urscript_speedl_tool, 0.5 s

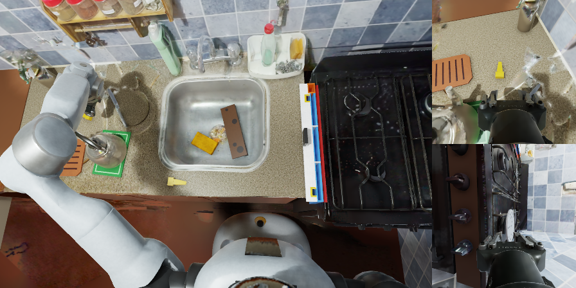R 646 929 10, 4 29 96, 1 -96 29, 30. L -622 885 420, -43 89 13, 28 0 96, 54. Camera 1363, -15 95 27, 99 16 0

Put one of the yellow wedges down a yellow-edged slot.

speedl(in_tool([0.000, 0.000, 0.000, 0.00, 0.00, 0.00]), a=5) # right
rq_move(182) # right
speedl(in_tool([0.034, -0.030, 0.027, -0.01, 0.07, 0.00]), a=5) # left
rq_move(122) # left
